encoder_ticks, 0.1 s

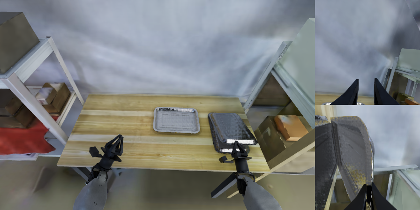R joints 7 -26 15 68 59 -6 -44, 562 -373 105, 98 -4 18, -18 1 98, 6. L joints -9 12 1 -78 55 -25 64, 521 233 235, 68 -49 55, -71 -64 30, 19. Torso joints -182. Base. Camera 157 61 880, 66 0 -75, 0 -100 0
2126,1751,2224,2826,2718,1983,1551,6,1942,2185,2065,1158,2676,1759,2771,19,-182,0,0,2048

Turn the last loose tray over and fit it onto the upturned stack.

2126,1761,2215,2824,2726,1989,1552,34,1942,2185,2065,1158,2676,1759,2771,19,-182,0,0,2048
